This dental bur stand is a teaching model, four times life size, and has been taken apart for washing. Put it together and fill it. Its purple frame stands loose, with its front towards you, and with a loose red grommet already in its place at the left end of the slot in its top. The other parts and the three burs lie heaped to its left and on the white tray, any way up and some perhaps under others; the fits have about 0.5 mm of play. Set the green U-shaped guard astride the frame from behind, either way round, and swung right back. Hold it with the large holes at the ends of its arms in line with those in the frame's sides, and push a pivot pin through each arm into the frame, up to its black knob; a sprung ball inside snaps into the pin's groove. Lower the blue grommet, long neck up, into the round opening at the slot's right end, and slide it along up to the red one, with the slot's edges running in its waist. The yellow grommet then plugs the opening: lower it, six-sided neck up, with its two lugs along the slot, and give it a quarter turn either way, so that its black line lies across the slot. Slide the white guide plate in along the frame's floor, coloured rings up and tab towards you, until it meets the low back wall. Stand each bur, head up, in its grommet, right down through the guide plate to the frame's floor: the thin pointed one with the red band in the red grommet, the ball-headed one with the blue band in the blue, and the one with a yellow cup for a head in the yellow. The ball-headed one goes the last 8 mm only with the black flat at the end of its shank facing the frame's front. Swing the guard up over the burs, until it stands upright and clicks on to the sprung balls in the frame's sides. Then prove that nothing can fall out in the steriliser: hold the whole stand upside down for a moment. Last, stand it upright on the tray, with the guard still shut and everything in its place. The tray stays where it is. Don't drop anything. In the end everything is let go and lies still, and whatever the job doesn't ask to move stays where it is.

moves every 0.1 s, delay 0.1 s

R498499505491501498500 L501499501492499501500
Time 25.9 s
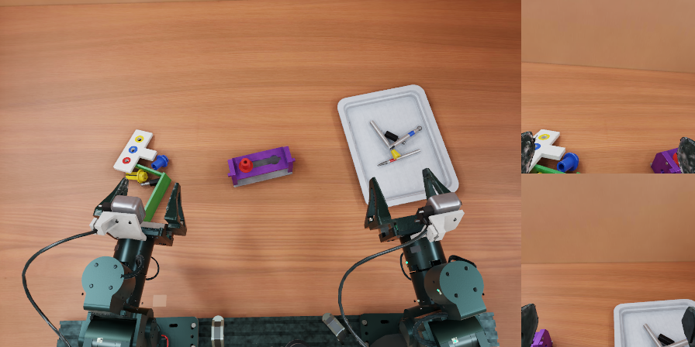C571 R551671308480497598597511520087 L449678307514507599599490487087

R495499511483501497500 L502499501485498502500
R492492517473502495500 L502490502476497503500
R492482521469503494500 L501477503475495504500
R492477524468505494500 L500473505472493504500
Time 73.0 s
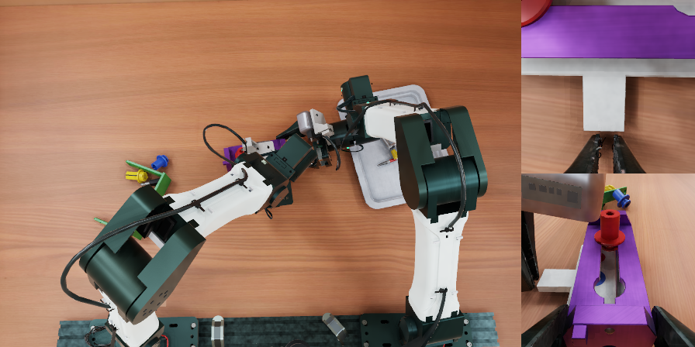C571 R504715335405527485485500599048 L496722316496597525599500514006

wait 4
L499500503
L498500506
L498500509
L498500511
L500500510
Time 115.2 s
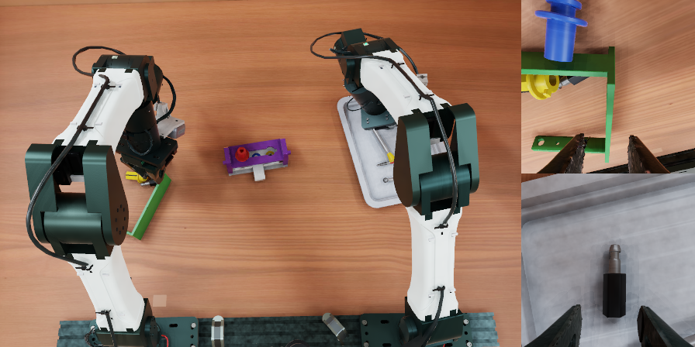C571 R564719355549587502497503400033 L442707318497593463592488462025

R507511498496500499500
R504511497496500499500
R501508498
R500503501
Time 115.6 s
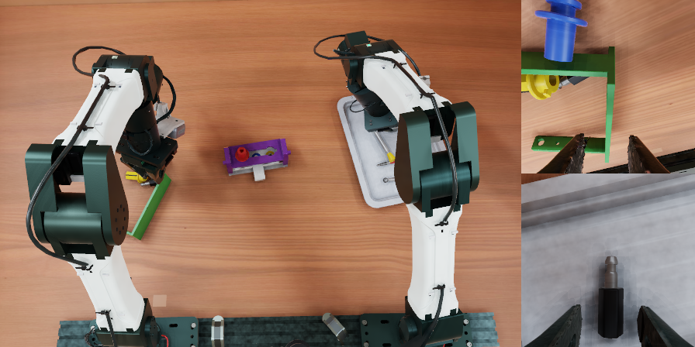C571 R567722354550587499497500400033 L442707318497593463592488462025

R500498502
R499499502
R499499502
R499499502
R499499502
R499499502
R499499502
hold
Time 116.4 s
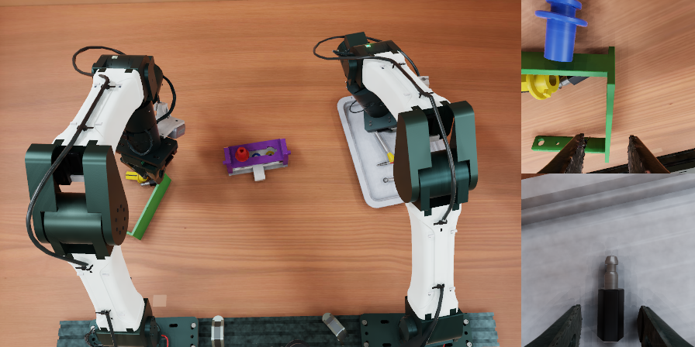C571 R567722355550587499498500400033 L442707318497593463592488462025

hold
hold
hold
R500500499500500500467
R500500499500500500467
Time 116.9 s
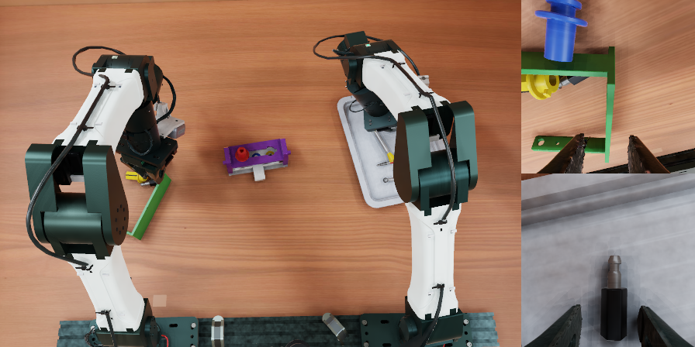C571 R566722355550587499498500400024 L442707318497593463592488462025

R500500499500500500487
R500500499500500500487
R500500499500500500487
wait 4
R500496499 L500507498501500499500
R500492498 L500514495
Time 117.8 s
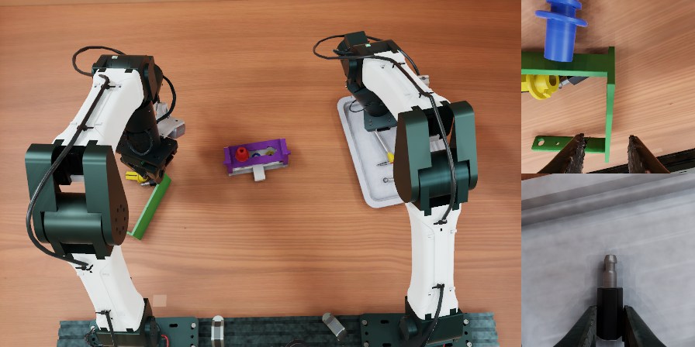C571 R566722355550587499498500400014 L442707318497593463592488462025

R500480498499499501490 L499518491501500499500
R500468499 L499517490
R496465502496490505490 L499514491
R491465505493481510490 L499512492
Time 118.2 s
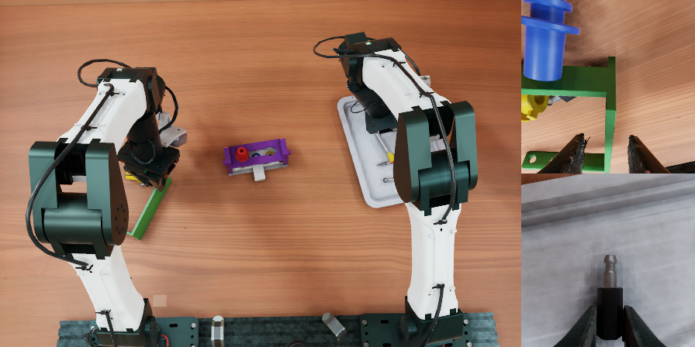C571 R567720352551586494498494400014 L442714315497593463592488462025

R488469501488471514490 L500511493
R487472499485464517490 L499511493
R486473498484459519490 L499506495
R485475496484456520490 L500501497
